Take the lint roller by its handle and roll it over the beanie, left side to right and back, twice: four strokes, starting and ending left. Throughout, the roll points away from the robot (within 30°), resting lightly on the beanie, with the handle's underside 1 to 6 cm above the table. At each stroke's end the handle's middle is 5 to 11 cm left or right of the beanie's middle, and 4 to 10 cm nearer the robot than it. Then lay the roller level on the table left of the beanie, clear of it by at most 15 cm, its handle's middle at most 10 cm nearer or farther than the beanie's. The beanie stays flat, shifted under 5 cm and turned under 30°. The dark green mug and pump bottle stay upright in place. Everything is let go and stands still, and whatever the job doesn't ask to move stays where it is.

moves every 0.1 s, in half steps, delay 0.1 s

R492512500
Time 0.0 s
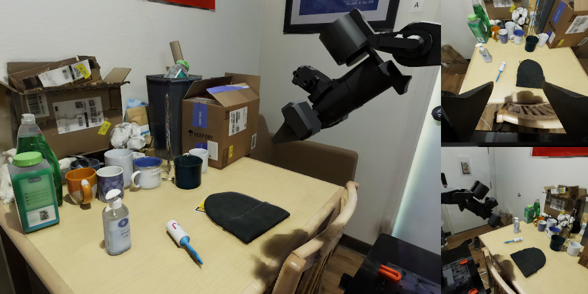C519 R535541381445569547564499576086

R486522500499502499500
R465548497496506498494
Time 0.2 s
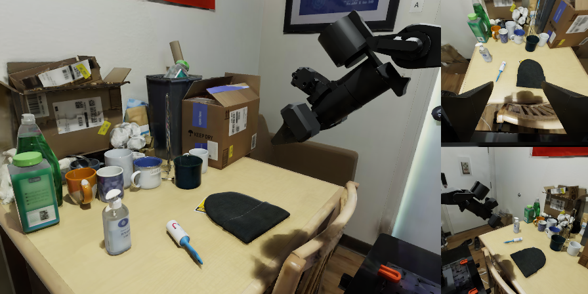C519 R534543381445569547564499577086

R451568497494510497494
R432596495493512496492
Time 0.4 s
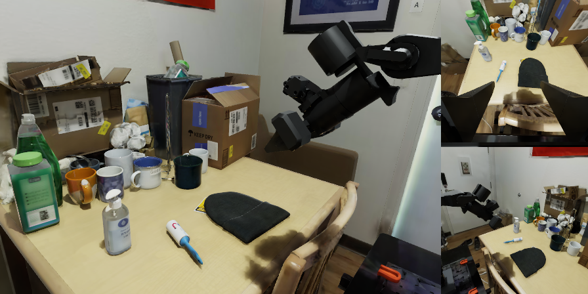C519 R530548381447570547566500575079

R421604494493514496500
R412614494492514497489
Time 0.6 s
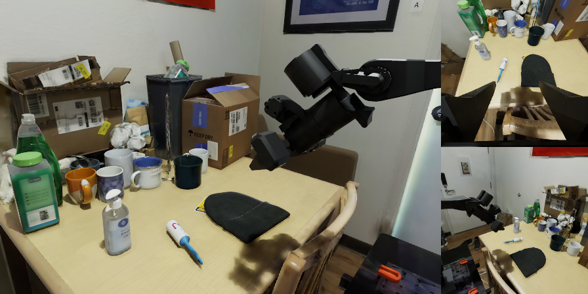C519 R523558380450572548569500572074

R410622494490516495500
R414620496492516494490
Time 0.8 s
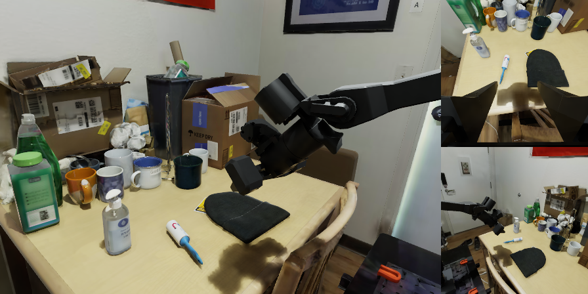C519 R515570379454574548572500569067

R415614494493514496500
R427594495494512497492
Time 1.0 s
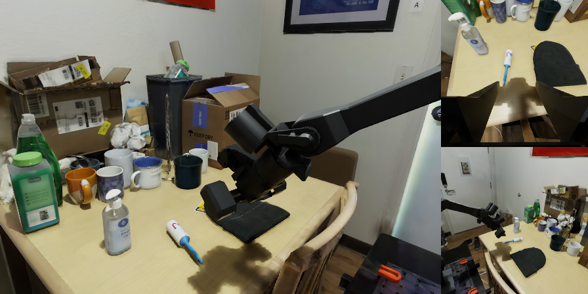C519 R506583378458577548576501565061

R436580496496510498500
R458554499497508497500
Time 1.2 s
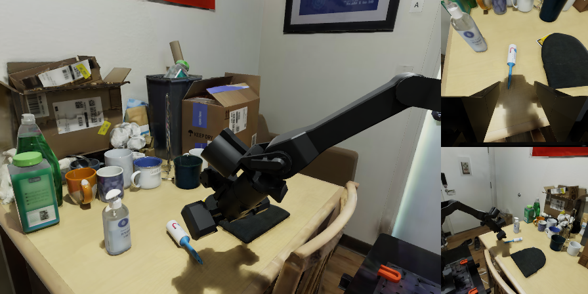C519 R499592377461578549578500562057

R472536499499506499500
R486514500
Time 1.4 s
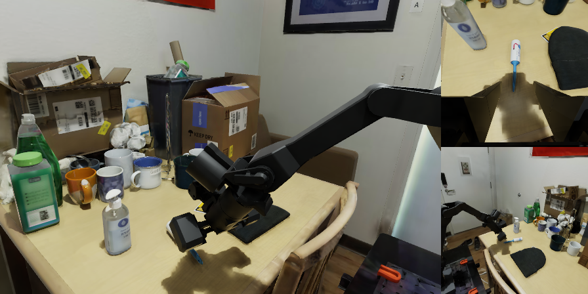C519 R496598377463579549580500560056

R496504501
hold
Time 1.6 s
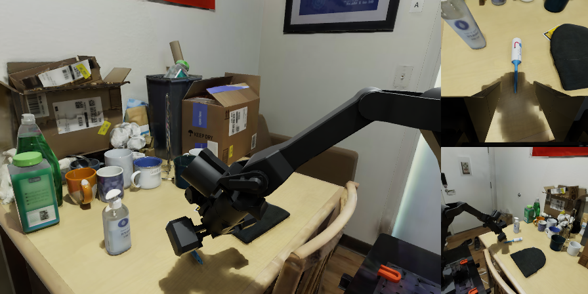C519 R495599377464579549580500559056

R500496503
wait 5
R496508507
R491520511
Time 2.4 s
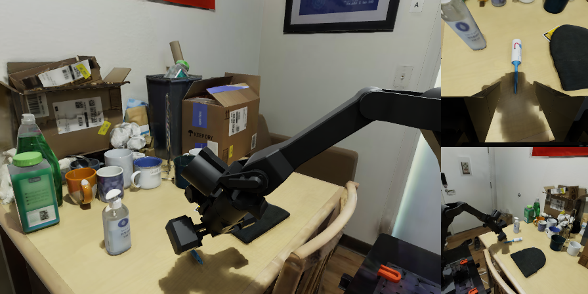C519 R494599377464579549581500559056

R484538518499504499494
R476552525499504499494
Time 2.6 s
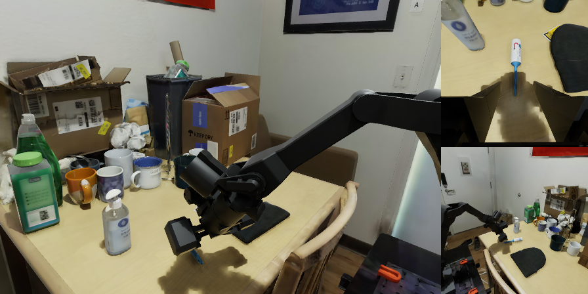C519 R493601379464579550581500559054

R479558522500504500488
R487560518500502500490
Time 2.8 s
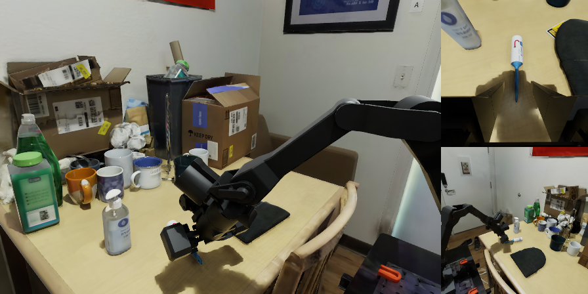C519 R491607381465579550582500558046

R494546508500502500489
R497530503
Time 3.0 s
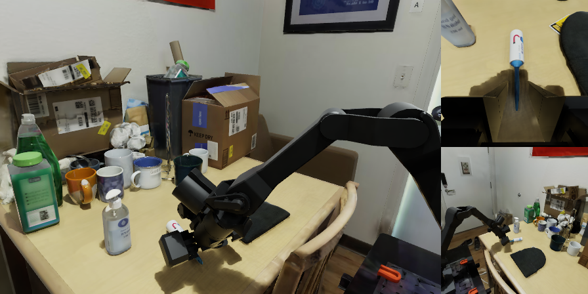C519 R490612382466579550582500557035

R499514499500500500488
R500506500500500500488
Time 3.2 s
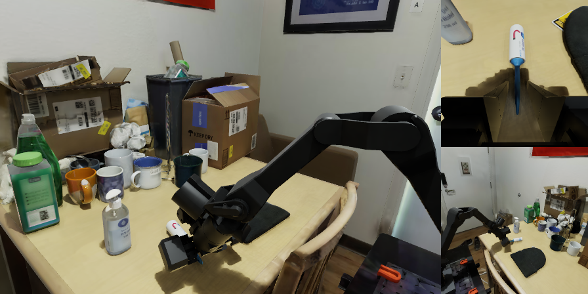C519 R490615383466579550582500557029

R499502499500498500488
R501502499499500499489
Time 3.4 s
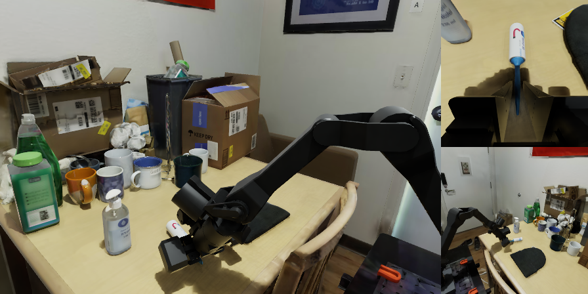C519 R490615383465579551582500557018

R501502499499500499491
R500502500500500500494
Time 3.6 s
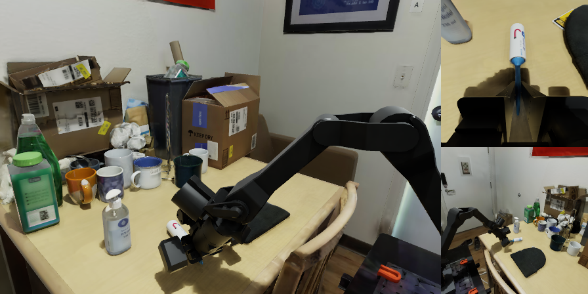C519 R490615382466579550582500557009

R500502500500500500495
R500500500500500500495
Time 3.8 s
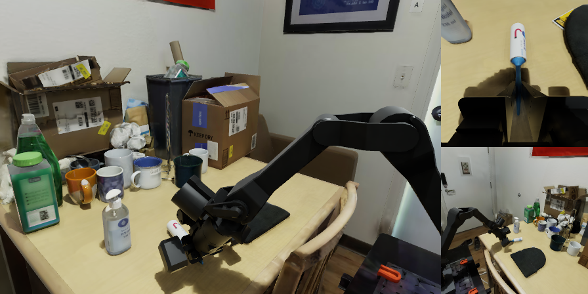C519 R490615383466579550582500557008

R500500500500500500495
R501502499500500500495
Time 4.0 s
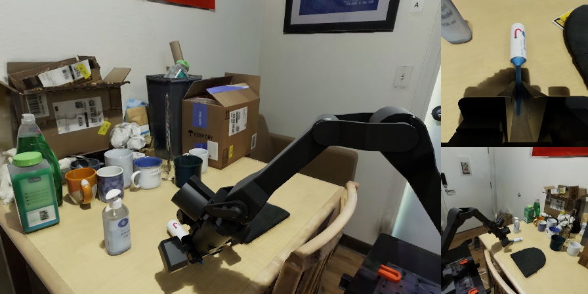C519 R490615383465579550582500557008

R500500500500500500504
hold
hold
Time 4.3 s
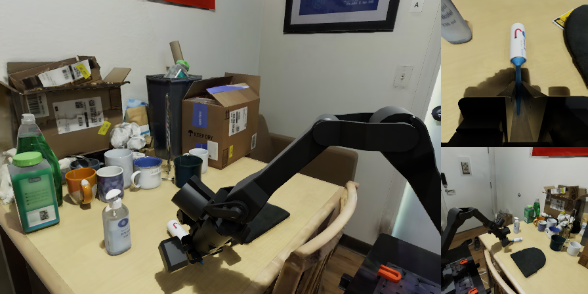C519 R490615383465579550582500557008

hold
R500488500
R503474500
R514452509500496500500
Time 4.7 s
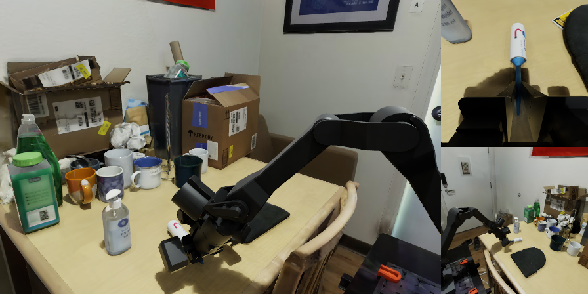C519 R490614382466580550582499557008

R525436518500494500500
R557446537497488497500
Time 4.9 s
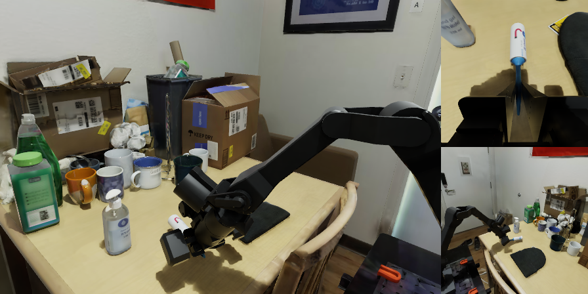C519 R492609383465580550582500558008

R579462549496484496500
R598482564495480494500
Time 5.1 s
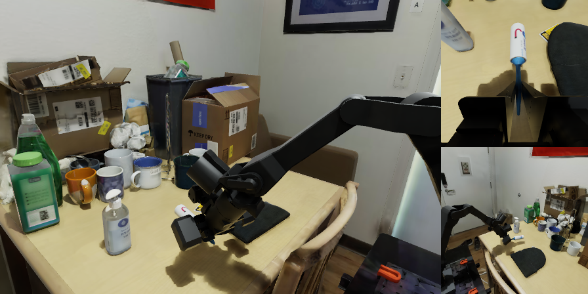C519 R498604387464581547579500561008

R605494569496478493500
R601506564496480493500
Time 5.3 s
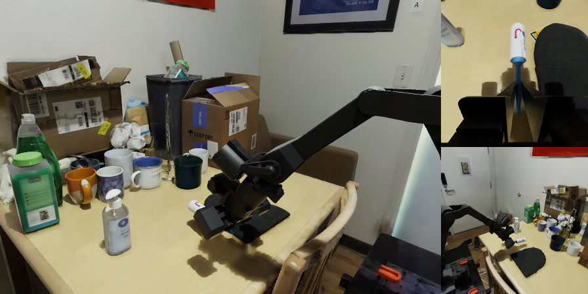C519 R508603394463583542575500566008

R593508558497480494500
R562508540497486497500
